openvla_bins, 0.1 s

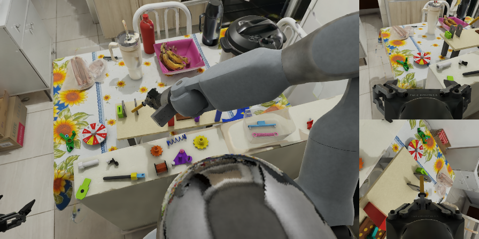R -119 -62 862, -50 -3 86, -58 -72 -37, 10. L -478 232 708, 11 -35 93, 99 10 -8, 102. Camera 1019, 0 -53 -85

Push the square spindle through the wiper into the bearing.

136 121 131 138 132 114 0 128 128 128 128 128 128 255
